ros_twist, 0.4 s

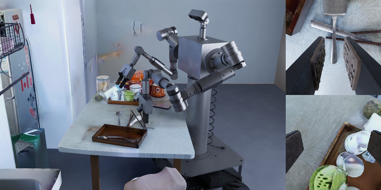R 372 -440 154, 56 0 -83, 1 -100 0, 78. L 343 41 66, 0 -1 -100, -6 -100 1, 21. Camera 936 1614 847, -32 -88 -34, -94 34 0

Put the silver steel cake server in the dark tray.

right_twist: {linear: {x: 0.000, y: 0.000, z: 0.000}, angular: {x: 0.00, y: 0.00, z: 0.00}}
right_gripper: {position: 0.078}
left_twist: {linear: {x: 0.012, y: -0.005, z: -0.020}, angular: {x: 0.00, y: 0.00, z: 0.00}}
left_gripper: {position: 0.021}
